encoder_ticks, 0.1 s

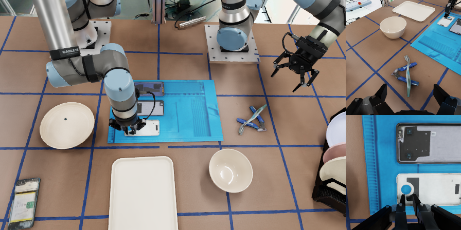R joints 105 -66 113 -137 -90 -167, 494 -112 21, 0 0 -100, -1 100 0, 17. L joints -27 -71 -139 -76 52 119, 375 453 166, 44 -46 -77, -76 -65 -5, 88. Camera 853 -12 814, -48 7 -88, 4 100 7
3239,1293,3334,486,1019,152,17,1742,1243,469,1181,2641,3397,88

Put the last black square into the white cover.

3231,1270,3338,504,1019,144,22,1742,1243,469,1181,2641,3397,89
